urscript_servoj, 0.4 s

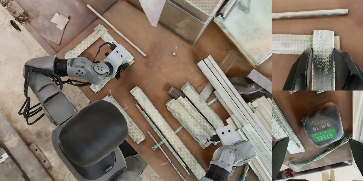R joints -89 -73 76 14 5 43 87, 294 -289 90, -7 -14 -99, 92 -40 -1, 82. L joints -8 65 -12 -38 -95 33 57, 254 190 17, 67 4 -74, 5 -100 0, 30. Camera 103 -61 1090, 11 13 -99, 77 -64 0
servoj([-1.5603, -1.2677, 1.3347, 0.2431, 0.0841, 0.7467, 1.5256]) # right
rq_move(0) # right
servoj([-0.1418, 1.1368, -0.2137, -0.6714, -1.6495, 0.5735, 0.9946]) # left
rq_move(163) # left

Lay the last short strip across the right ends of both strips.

servoj([-1.6264, -1.3107, 1.5454, 0.0432, 0.0068, 0.5355, 1.3937]) # right
servoj([-0.1399, 1.1368, -0.2156, -0.6700, -1.6411, 0.5695, 0.9884]) # left
rq_move(198) # left
